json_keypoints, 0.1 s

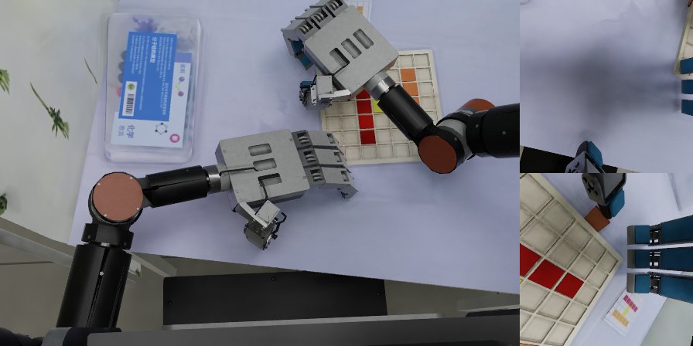R 529 -67 31, 14 6 -99, -99 -6 -14, 18, tips -103 -69 134, -91 -98 127, -66 -115 124, -40 -130 120. L 270 -5 33, -12 15 -98, 70 -69 -19, 142, tips -105 37 147, -155 202 129, -125 219 128, -94 234 127. Camera 85 36 907, 28 -1 -96, -4 -100 0
{"right": {"points": [512.3, -73.6, 149.9, 547.4, -65.6, 33.9, 509.6, -67.8, 28.6], "thumb": [-102.6, -68.8, 133.6], "index": [-90.6, -98.4, 127.1], "middle": [-65.5, -114.8, 123.7], "ring": [-39.7, -130.0, 119.7]}, "left": {"points": [284.7, -22.9, 150.4, 327.0, -61.0, 17.3, 213.9, 50.5, 47.7], "thumb": [-104.9, 36.6, 146.9], "index": [-154.9, 201.6, 129.2], "middle": [-125.1, 218.8, 127.9], "ring": [-94.0, 233.5, 127.3]}}

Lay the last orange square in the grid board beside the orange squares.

{"right": {"points": [513.0, -79.9, 151.9, 549.6, -72.4, 36.0, 509.2, -74.7, 30.3], "thumb": [-102.0, -68.8, 133.6], "index": [-90.7, -98.5, 127.2]}, "left": {"points": [284.5, -22.9, 150.6, 326.8, -61.2, 17.5, 213.7, 50.5, 47.9], "thumb": [-104.9, 36.8, 146.9], "middle": [-125.2, 218.9, 127.9], "ring": [-94.0, 233.6, 127.2]}}
